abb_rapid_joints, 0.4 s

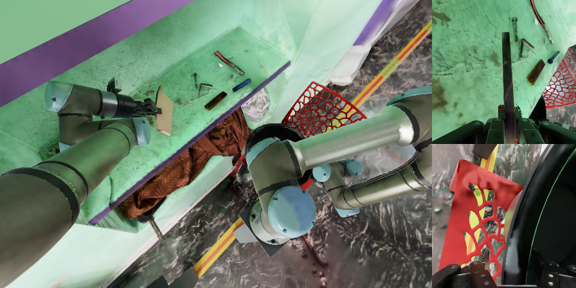R joints -22 -16 118 -177 -74 -44, 53 -642 -375, 35 12 -93, 87 31 37, 57. L joints 60 -64 109 -158 -127 -189, 533 -116 110, -4 -68 -73, -47 -63 62, 13. Camera 49 -32 745, 35 -26 -90, -59 -81 0
T_ROB_R: MoveAbsJ [-22.4,-16.5,117.6,-177.0,-74.3,-43.7], vmax, fine, tool0;
T_ROB_R: g_MoveTo 56.8;
T_ROB_L: MoveAbsJ [59.6,-64.2,109.0,-158.3,-127.1,-189.0], vmax, fine, tool0;
T_ROB_L: g_MoveTo 13.0;

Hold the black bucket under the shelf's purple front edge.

T_ROB_R: MoveAbsJ [-22.2,-16.4,117.4,-176.5,-74.4,-43.4], vmax, fine, tool0;
T_ROB_R: g_MoveTo 0.2;
T_ROB_L: g_MoveTo 0.3;
